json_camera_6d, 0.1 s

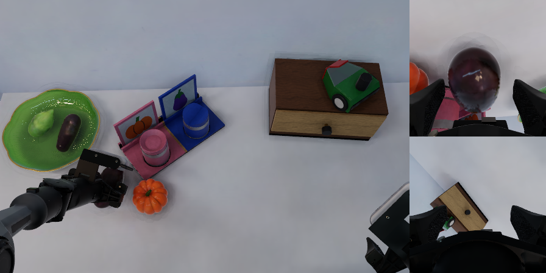R 337 154 663, 11 -21 97, -62 75 23, 96. L -233 113 879, 18 1 98, -95 -27 17, 86. Camera 855, -2 -49 -87
{"right": {"position": [0.337, 0.154, 0.663], "rotation": [0.777, 0.628, 0.045, -0.620, 0.750, 0.231], "gripper": 0.096}, "left": {"position": [-0.233, 0.113, 0.879], "rotation": [-0.269, 0.962, 0.038, -0.947, -0.272, 0.171], "gripper": 0.086}}

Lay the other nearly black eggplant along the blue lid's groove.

{"right": {"position": [0.337, 0.154, 0.662], "rotation": [0.777, 0.628, 0.046, -0.620, 0.750, 0.232], "gripper": 0.097}, "left": {"position": [-0.229, 0.116, 0.884], "rotation": [-0.279, 0.960, 0.033, -0.943, -0.280, 0.182], "gripper": 0.085}}
